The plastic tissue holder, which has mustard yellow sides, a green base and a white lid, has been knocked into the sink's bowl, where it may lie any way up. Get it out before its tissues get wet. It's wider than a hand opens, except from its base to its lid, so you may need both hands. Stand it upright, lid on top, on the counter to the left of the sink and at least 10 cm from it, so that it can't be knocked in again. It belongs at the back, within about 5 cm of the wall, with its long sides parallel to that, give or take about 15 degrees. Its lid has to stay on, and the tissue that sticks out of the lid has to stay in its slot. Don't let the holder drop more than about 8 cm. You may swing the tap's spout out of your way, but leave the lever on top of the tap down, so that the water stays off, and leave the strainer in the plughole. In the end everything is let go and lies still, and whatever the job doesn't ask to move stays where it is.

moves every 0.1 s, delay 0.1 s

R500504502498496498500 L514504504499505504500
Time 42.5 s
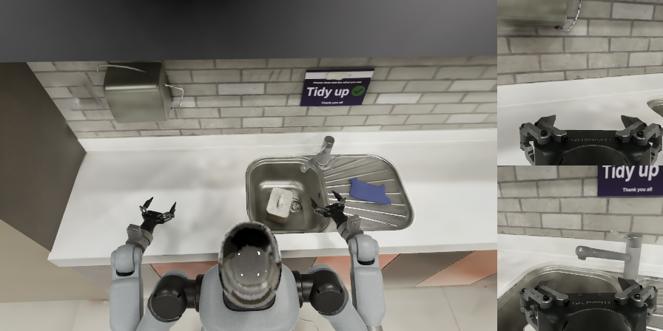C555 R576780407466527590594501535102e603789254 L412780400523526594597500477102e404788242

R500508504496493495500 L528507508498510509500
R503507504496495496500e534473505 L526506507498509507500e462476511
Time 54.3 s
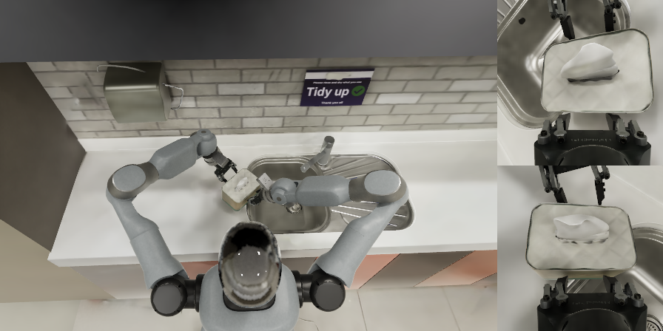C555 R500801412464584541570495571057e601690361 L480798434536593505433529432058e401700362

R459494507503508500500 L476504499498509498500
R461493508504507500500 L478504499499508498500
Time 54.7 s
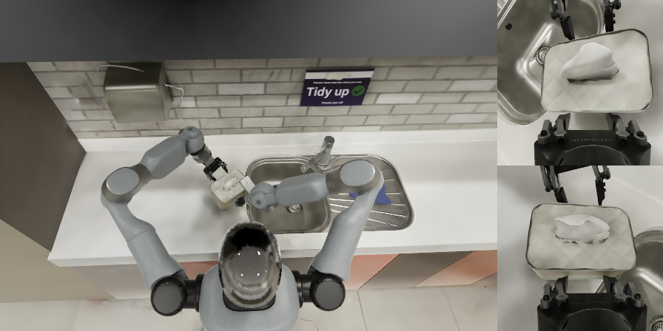C555 R487802411470584545577493564057e586689369 L470799435538593500427530438058e397702361

R481498510503504501500 L494507498500505499500
R481498509503503501500 L494508497499505499500
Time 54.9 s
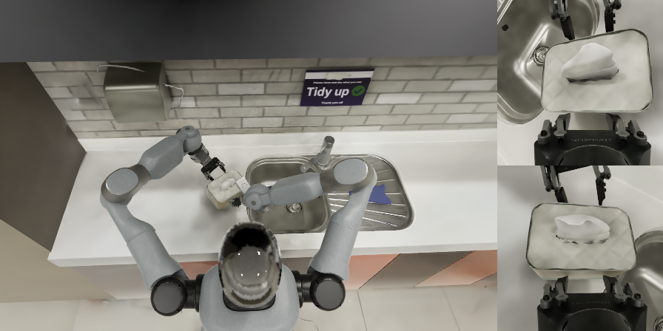C555 R484803411472584546578492562057e582690371 L468800436538593500425530441058e396703360

R484497510502503501500 L496507496499504498500e495512501
R486496509502503501500e495513509 L497506496499503499500e494512500
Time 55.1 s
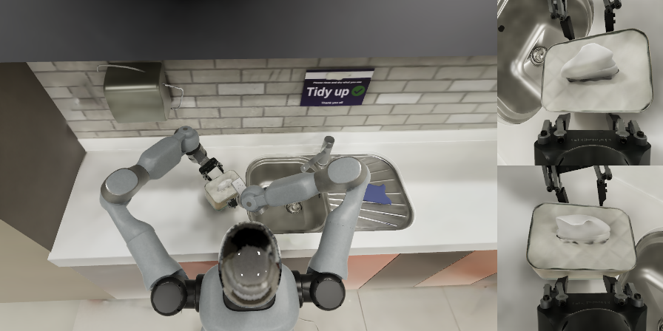C555 R482804411473584546579492560057e578691373 L466801436538593499424531442058e395705360

R488496510503503502500e499516508 L500504496499503499500
R490496509502502502500 L502503496499504499500
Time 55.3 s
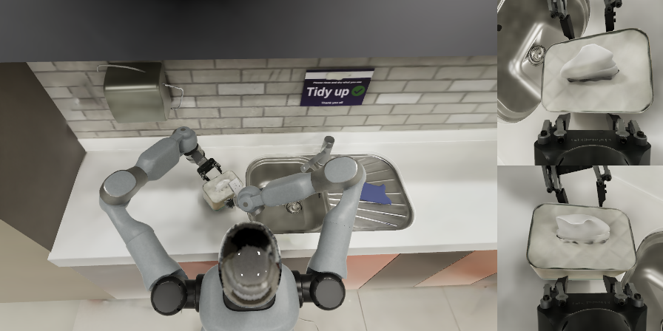C555 R480805411474584547580492559057e577694374 L464802436538593498424530443058e394706360

R490495510502502501500 L501504496499503498500
R490495510503502501500 L500504496499503498500
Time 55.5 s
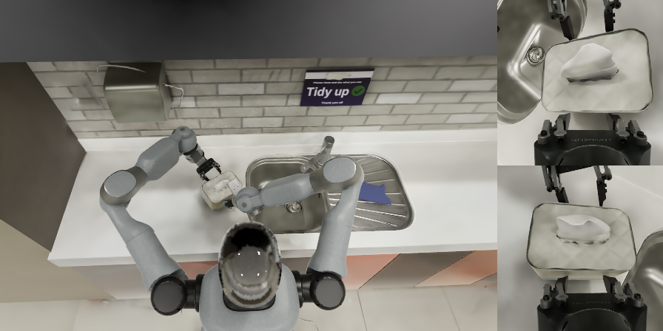C555 R478806411474584547581492558057e576695375 L463802436538592498423531444058e394707360

R491495510503502502500e499514506 L501504496499503499500
R494494510502502502500e504513504 L504502495
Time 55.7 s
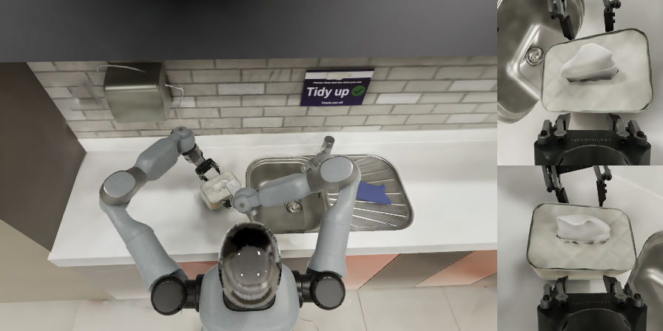C555 R477806411475584548581492558057e575698376 L462803437539592498422531445058e394708360

R496493509 L506502495e498506501
R497492509 L507501494e498506501
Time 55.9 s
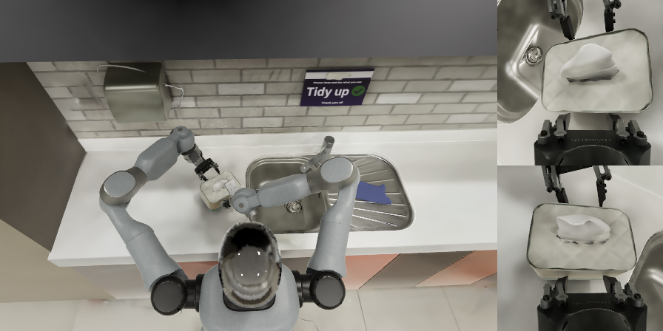C555 R477806411475584548582492557057e576699377 L462803437538592498422531445058e394709360

R498492509 L507501494
R498492509 L507501494
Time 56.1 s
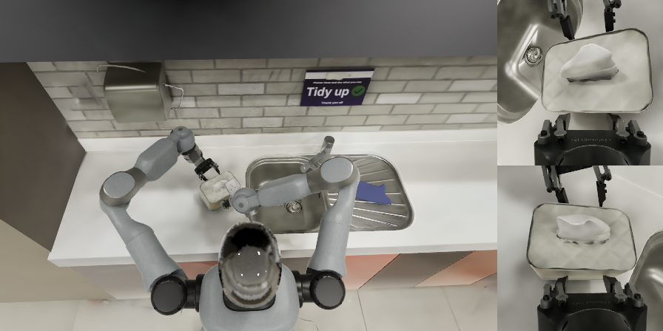C555 R477806411475584548582492557057e576699377 L462803437538592498422531445058e393709360

R498493509 L507501494
R498493509 L507501494
R498493509 L507501494
R498493509 L507501494
R498493509 L507501494
R498493509 L507501494
R498493509 L507501494
R498493509 L507501494
R498495509503501498500 L507504494499501495500
R497496509503501494500 L507508494499501492500
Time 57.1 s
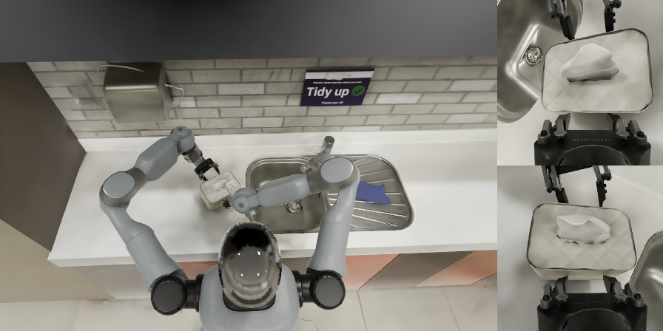C555 R477806411476584548582491557057e574698377 L462803437540592498423533445058e392710360

R495497509503500493500 L504510494499502492500
R495496510503500494500e491513507 L505508495500502492500
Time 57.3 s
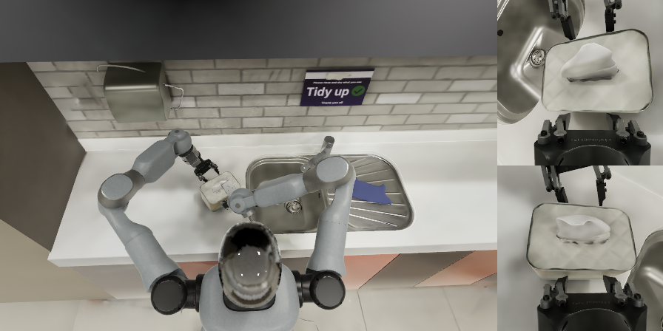C555 R477807411481586548581486557057e571699378 L461805436545589498425536445058e391712359

R499494506503501498500e504518506 L504504499500501495500e494515499
R500494500 L502503501e499513502
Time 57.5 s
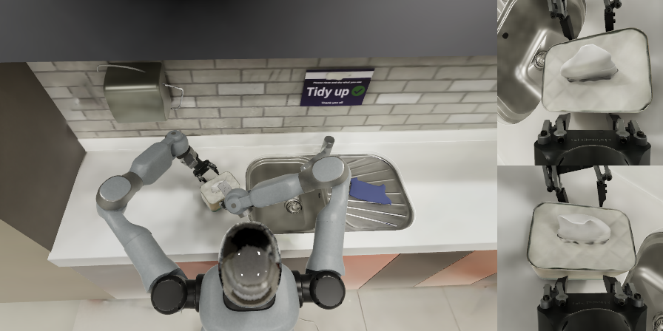C555 R477807412484585549580482557057e570701379 L461806437548588499426540446058e389714358

R504494497 L501502504
R505496494e512510500 L498501507
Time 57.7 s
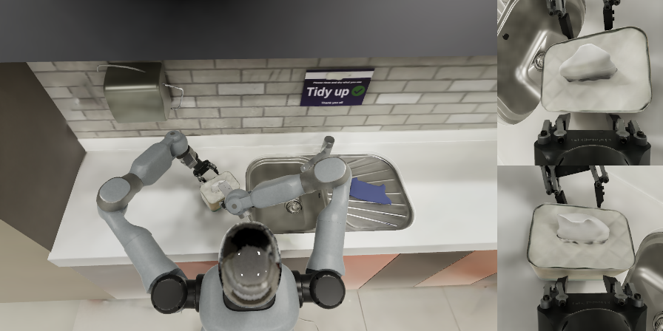C555 R477806411483585551581483556057e572703379 L462806437549587497426540446058e390716359

R503500494496500507500e528519498 L489491503
R499505494492499514500 L482482497
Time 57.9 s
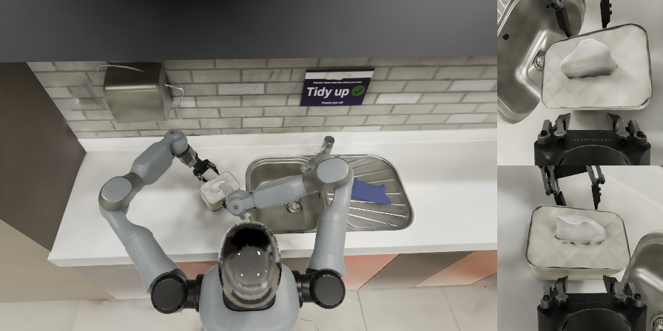C555 R477806410479585549581487557057e577705379 L460806438548587497425539446058e389716359

R501505499491500516500 L478480492e482501485
R501505497491500517500 L480483486e480503483
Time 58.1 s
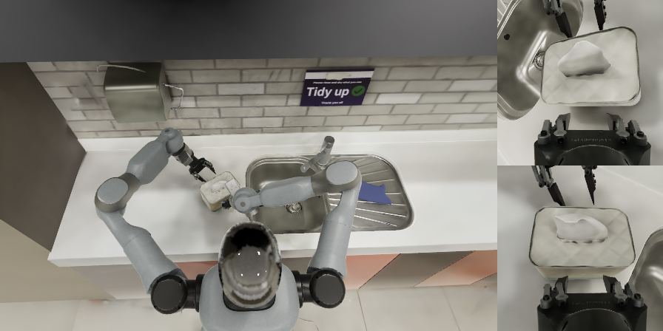C555 R477806410469585543582500557057e585710377 L455801437548587498426540446058e386716356

R501504498491501517505 L481486483
R502505498491501516505 L481486482
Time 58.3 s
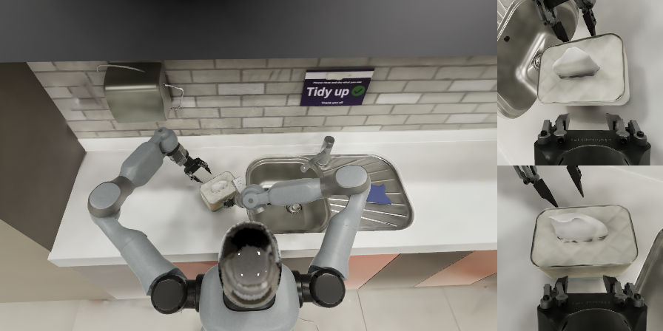C555 R476807409459583537581515557058e593714375 L450798434548587497426539446058e382716352

R500505499491501516506 L481485482
R501505500491501516500 L481485482
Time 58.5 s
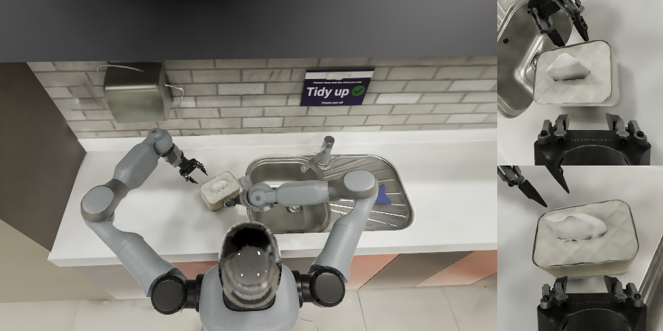C555 R476807409449580532579528555062e599718372 L446795430549587498426540446058e379715348

R501505500491501517500 L481486483
R502505500491501517500 L480486482
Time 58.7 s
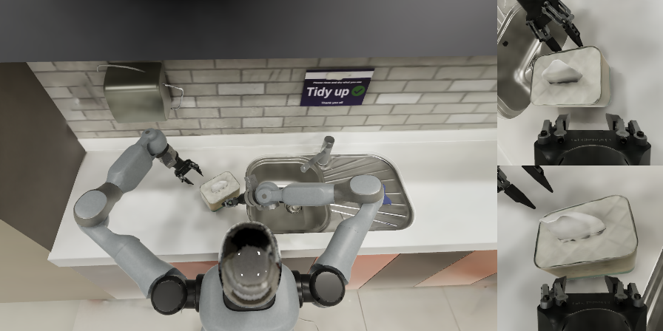C555 R475808408439575527574541553064e605723370 L442792427549587498426540446058e376714343

R503506501492501515500 L481488483
R503505501494501512500 L485490486
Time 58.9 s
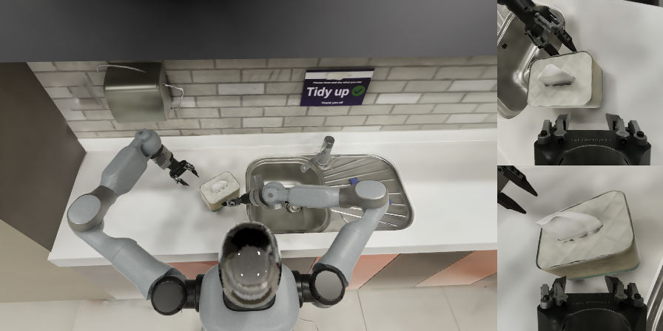C555 R475808408431569522569553550064e609727367 L438789424549587498426540446058e373714340

R502504500495501509500e506501495 L489492488
R501503500497500505500e500493500 L494496493
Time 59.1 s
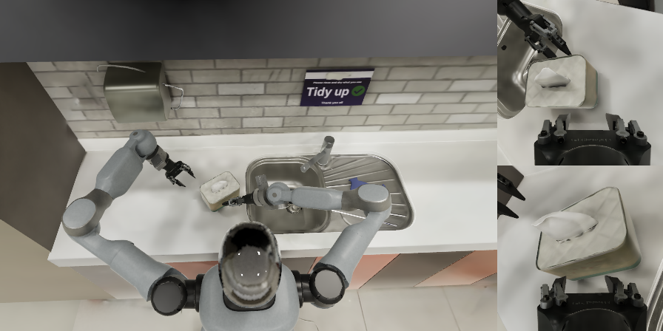C555 R475809408426565520565560547064e610728366 L435787421549587498426540446058e372714337

R502504501498500504506 L495497494
R501502500497500505506 L494497493
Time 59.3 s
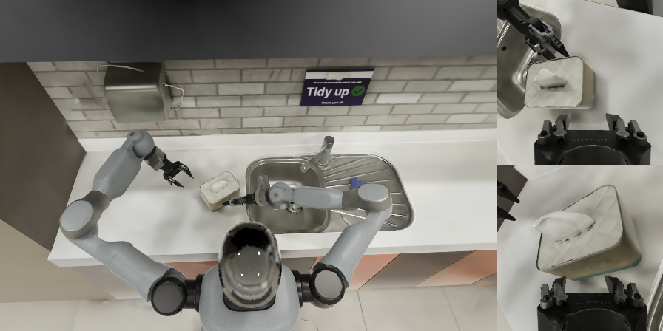C555 R475809408424563519563562547065e611728365 L434786420549587498426540446058e371714336

R503504500497501504505 L494496494
R502504500497500504500e499495500 L495497494e499493495
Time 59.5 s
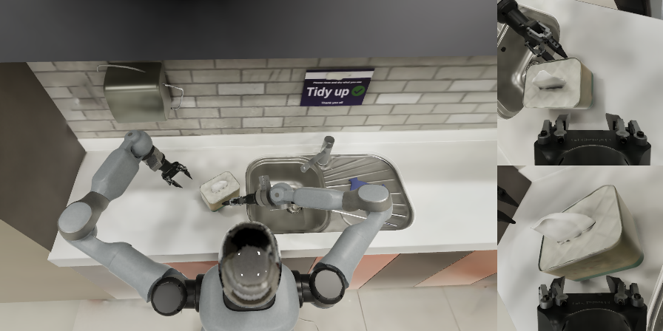C555 R475809408423561518561565545069e611728365 L433785419549587498426540446058e370713335

R501503499497500504500e498492502 L496498494e499492496
R503503501498500503500 L495498495
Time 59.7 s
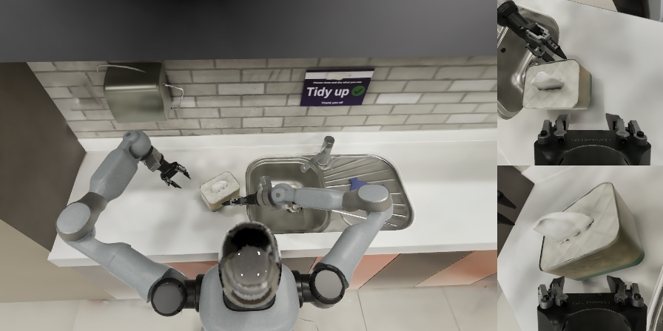C555 R475810408420558516559568543069e611728365 L432785419549587498426540446058e370712333

R501502500498500503500 L496498495
R502503500499500502500 L497498496
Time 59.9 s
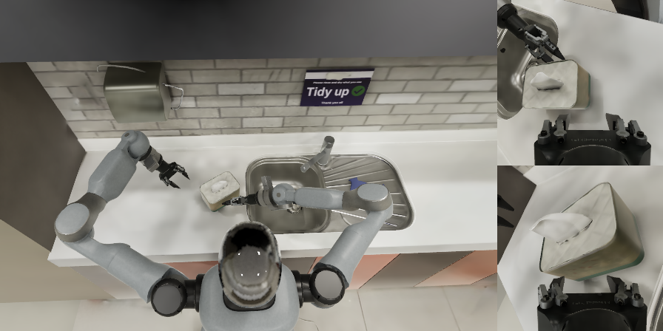C555 R475809408419556516557570543069e611727365 L431784418549587498426540446058e370712333

R502503500 L499500497
R502502500e498494501 L500501498
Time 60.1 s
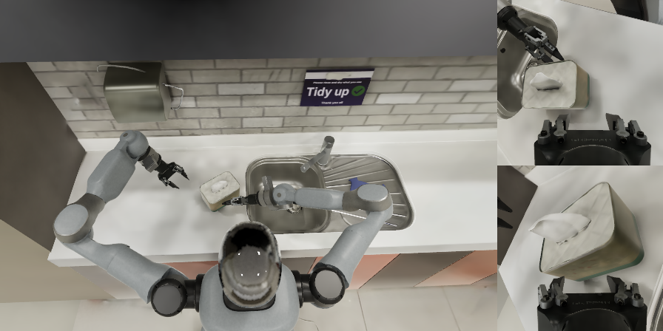C555 R475810408418556515556571542069e611728365 L430784418549587498426540446058e369712332

R502502500e498493502 L500501498
R501501499 L501501498
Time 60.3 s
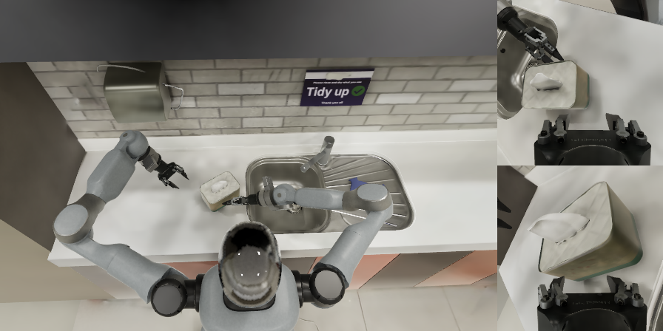C555 R475810408419556515557571542069e611727366 L430784417549587498426540446058e369712332

L501501498
hold
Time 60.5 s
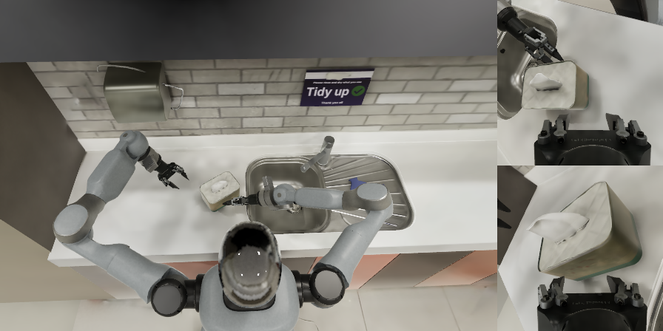C555 R475810408419556515557571542069e610727366 L430784417549587497426540446058e369712332

hold
hold
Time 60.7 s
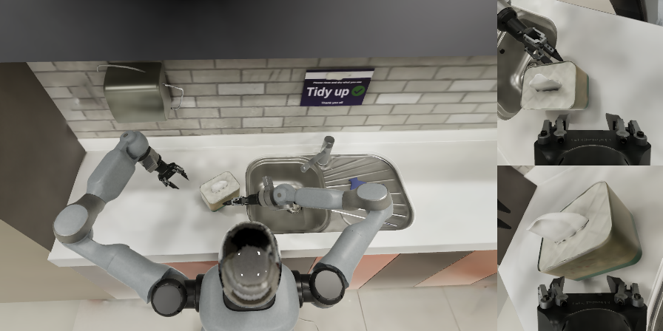C555 R475810408419556515557571542069e610727366 L430784417549587497426540446058e369712332

hold
hold
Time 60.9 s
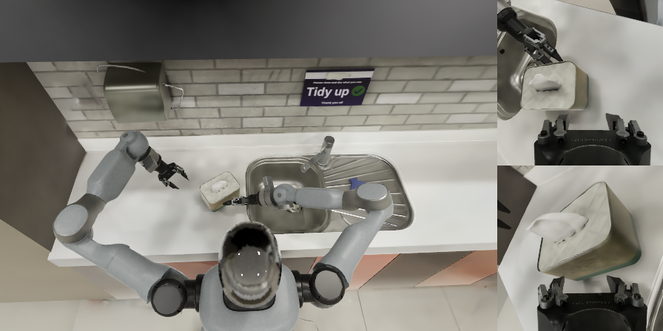C555 R475810408419556515557571542069e610726366 L430784417549587497426540446058e369712332

hold
R496499506500502500500
R492499511500504500500
R487499515500506500500
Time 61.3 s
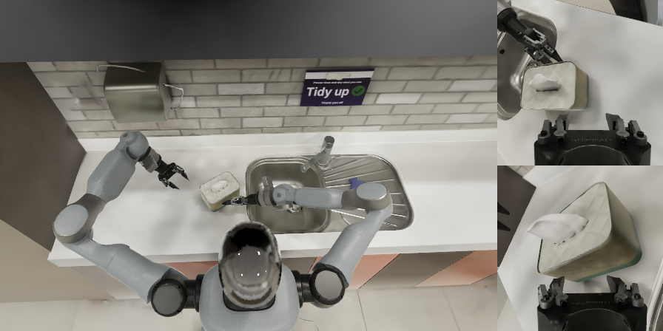C555 R474810410419556517558571541069e609727367 L430784417549587497426540446058e369712332

R483499516500506500500
R478499520500507501500e477496517
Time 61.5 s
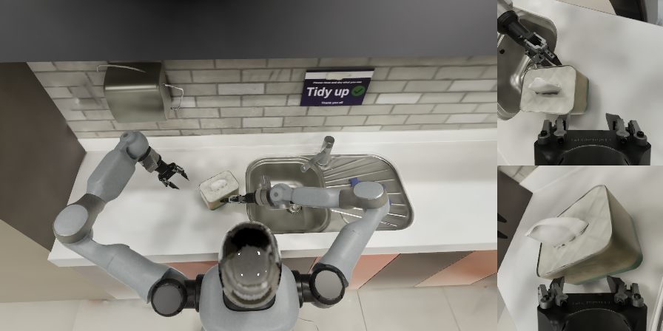C555 R470810412420556521560571538069e606727369 L430784417549587497426540446058e369712332

R475499524501509501500e473496519
R475501526501509499500
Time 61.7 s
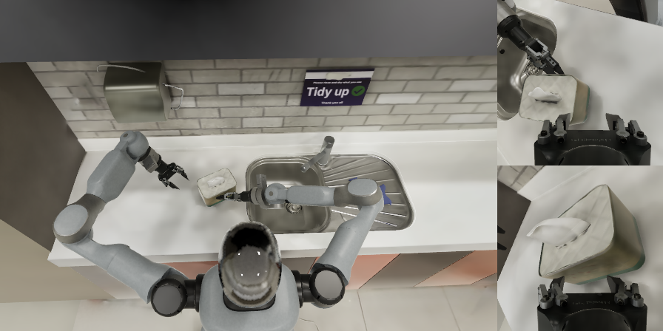C555 R465810417421555526561571534069e601726372 L430784417549587497426540446058e369712332

R474500527500509499500
R483498519500506500500
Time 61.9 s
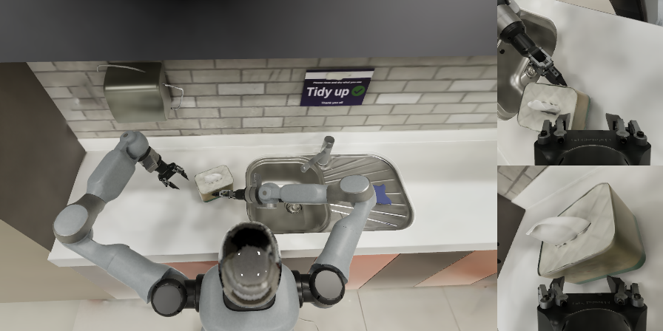C555 R460810422424556531564571529069e596727375 L430784417549587497426540446058e369712332

R484498519501506501500
R482500526500509500500
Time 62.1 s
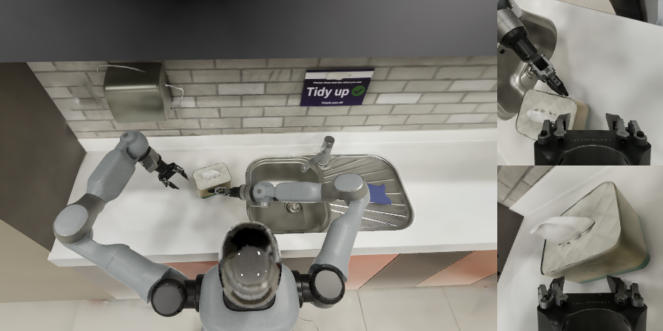C555 R457810425425556535565571527070e591728377 L430784417549587497426540446058e369712332

R484499519500506500500
R484498521501506500500
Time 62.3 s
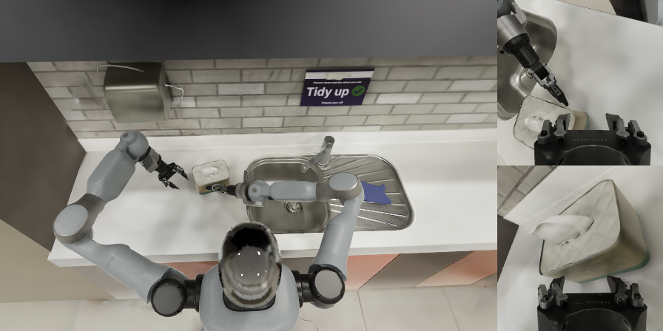C555 R453809429426556538566571524070e588729379 L430784417549587497426540446058e369712332

R483500528500509500500
R485498520500506501500
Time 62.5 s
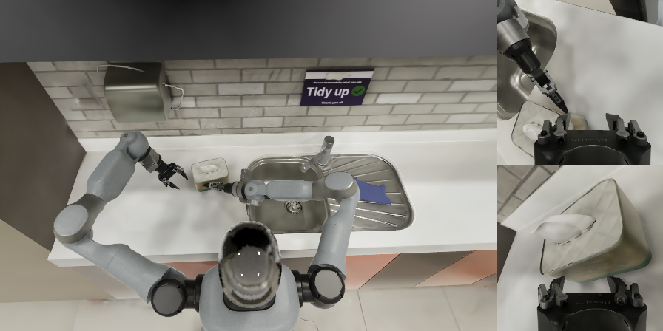C555 R450810434429556542568571519070e584730381 L430784417549587497426540446058e369712332

R487498522501506501500
R486500530500509500500e480518506
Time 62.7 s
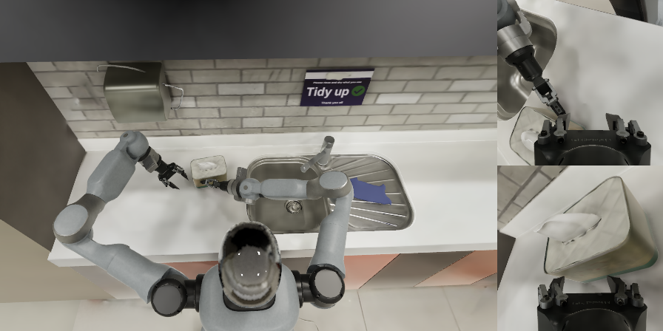C555 R448810438430556545568571517070e579732382 L430784417549587497426540446058e369712332

R486498522500506500500e485517504
R487498523500506501500
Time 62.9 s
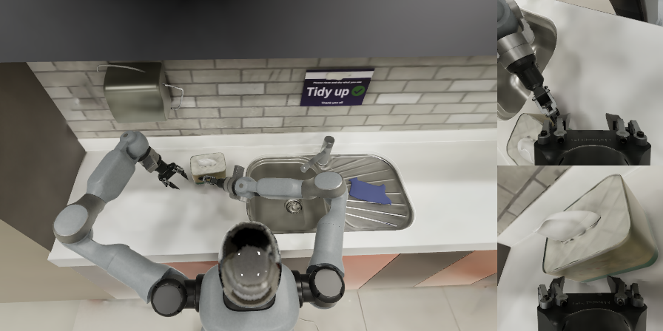C555 R444810442433556548569571514070e576735383 L430784417549587497426540446058e369712332

R488500531500509500500
R490498524500506500500
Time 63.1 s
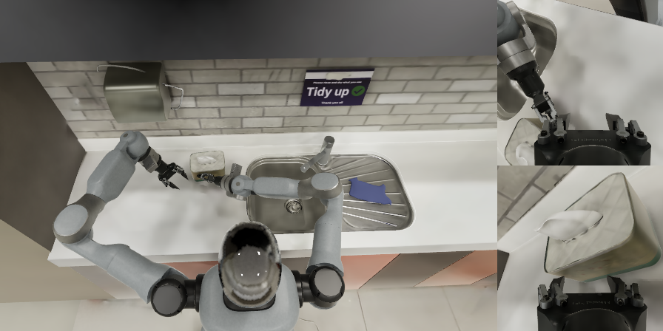C555 R441810448436556552570571510070e572736383 L430784417549587497426540446058e369712332

R492498523501505500500e486513502
R494500526500506500500e485516501
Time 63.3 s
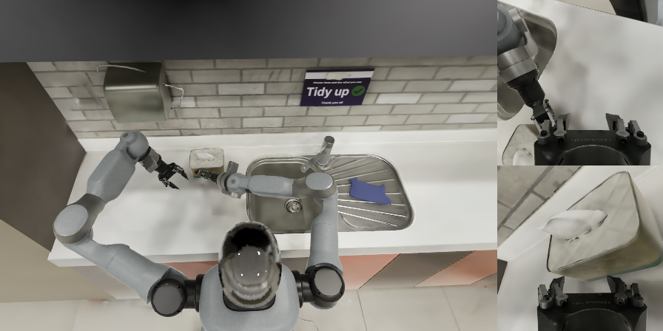C555 R439810453438556555571570507070e568739384 L430784417549587497426540446058e369712332

R492500524500506501500
R496499521500503501500
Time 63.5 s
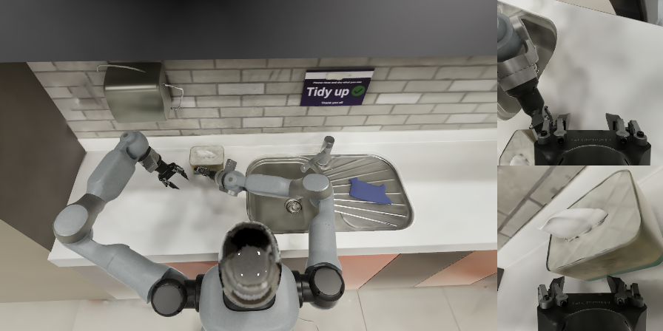C555 R438810456439556556570571506070e565741384 L430784417549587497426540446058e369712332

R500500519
R502499517
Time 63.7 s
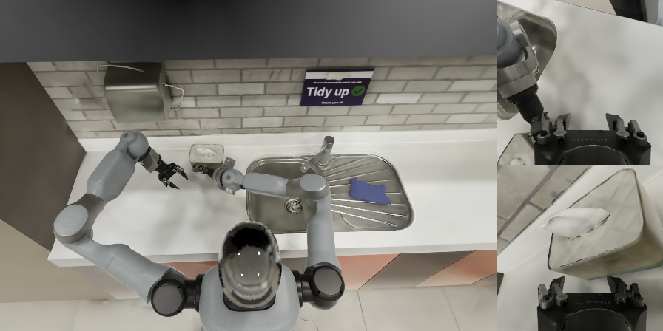C555 R437810459439556557570571505070e564741384 L430784417549587497426540446058e369712332

R502499514
R500499508
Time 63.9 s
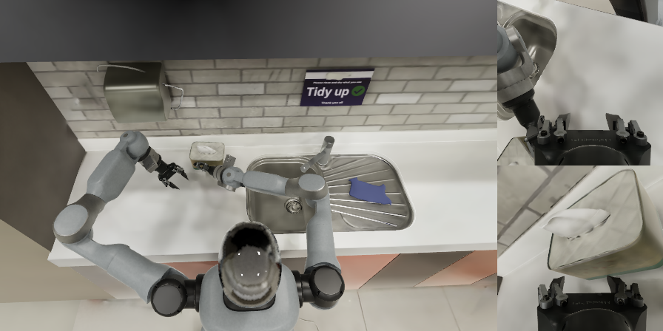C555 R437810462439556557570571505070e563741384 L430784417549587497426540446058e369712332

R501500507e499507499
R500500507e498508499
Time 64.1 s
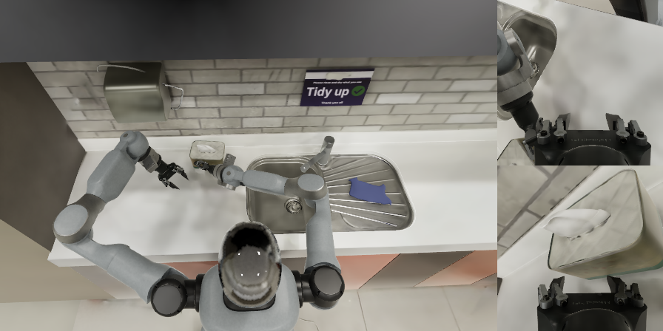C555 R437810463439556557570571505070e562742384 L430784417549587497426540446058e369712332

R501500509
R501499510
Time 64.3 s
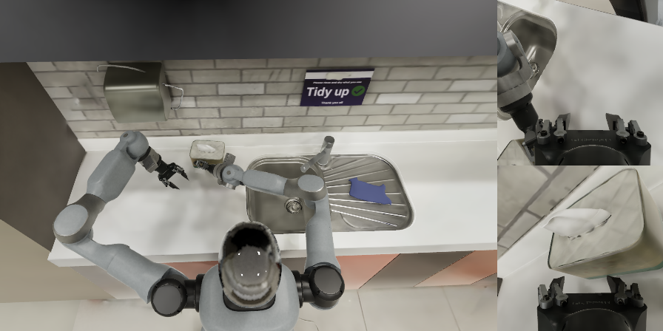C555 R437810464439556557570571505070e562743384 L430784417549587497426540446058e369712332

R501499509
R501500505
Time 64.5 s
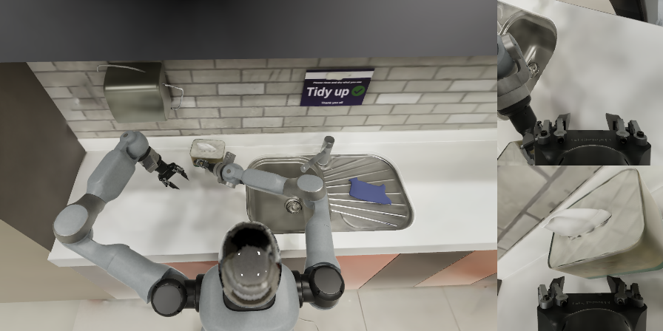C555 R437810466440556557570571505070e561743384 L430784417549587497426540446058e369712332

R501500502
hold
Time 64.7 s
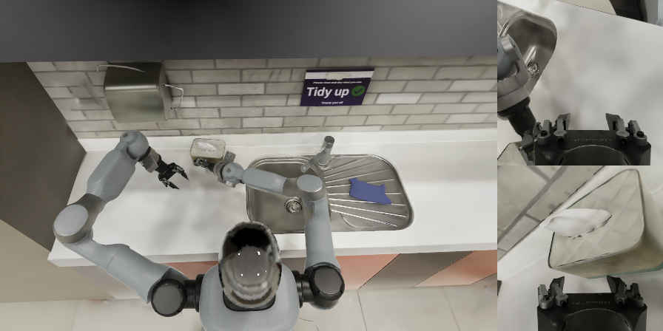C555 R437810466440556557570571505070e561743384 L430784417549587497426540446058e369712332

hold
R511500491
R522500481
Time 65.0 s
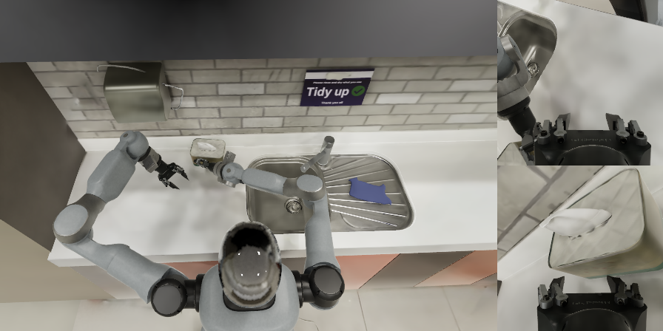C555 R438810465439556557570571505070e564743384 L430784417549587497426540446058e369712332

R528500474
R530500481
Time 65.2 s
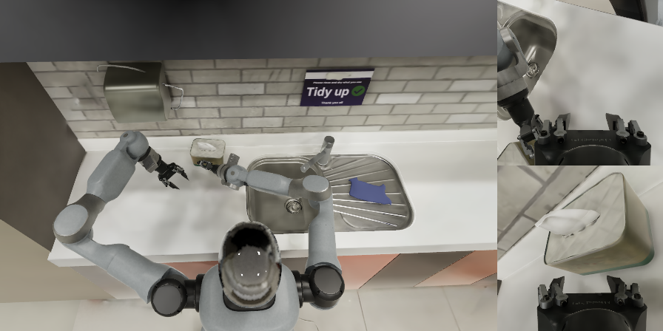C555 R445809461440555557570571504070e570743383 L430784417549587497426540446058e369712332

R534501491
R538501498
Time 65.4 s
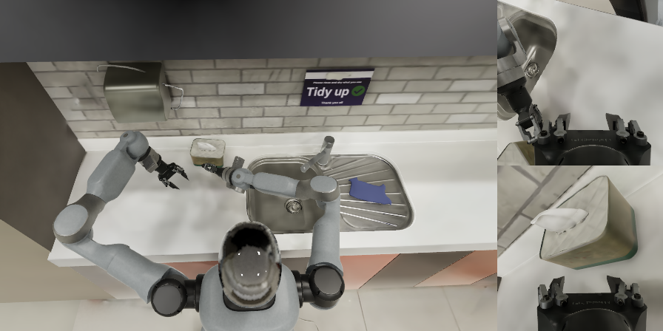C555 R451809459439555557570571505070e577742382 L430784417549587497426540446058e369712332

R524501499
R523500498e517489495
